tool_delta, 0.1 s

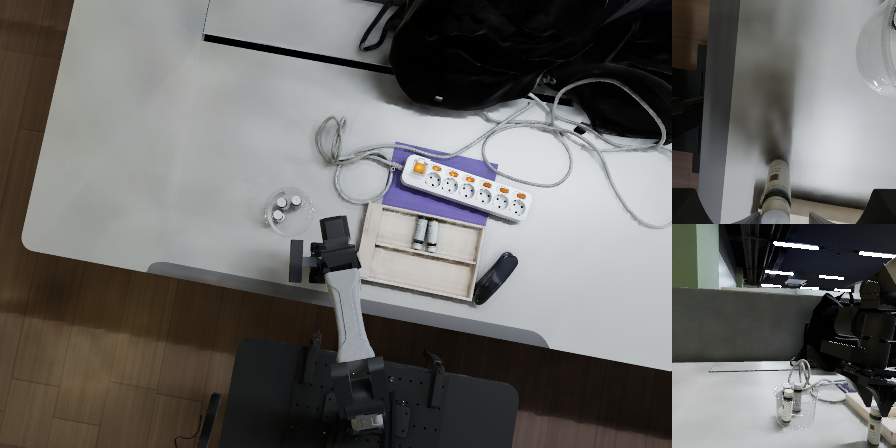R 10 1431 6, -17 99 -2, 4 2 100, 39. Camera 1508, -1 100 7, 100 1 0

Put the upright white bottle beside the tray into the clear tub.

R513495494500535494506
